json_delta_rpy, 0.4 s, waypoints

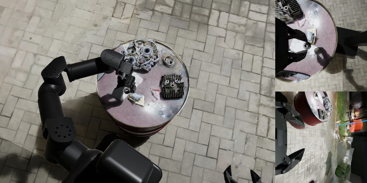R 379 -436 209, 75 33 -58, 40 -92 0, 95. L 390 243 76, -8 -4 -100, -23 97 -2, 40. Camera 140 -14 1320, 21 16 -96, 59 -81 0

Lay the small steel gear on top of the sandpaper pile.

{"left": {"position": {"x": 7.5, "y": -59.9, "z": -5.0}, "rotation": {"roll": -1.0, "pitch": 1.0, "yaw": -0.3}, "grip": 0.00}}
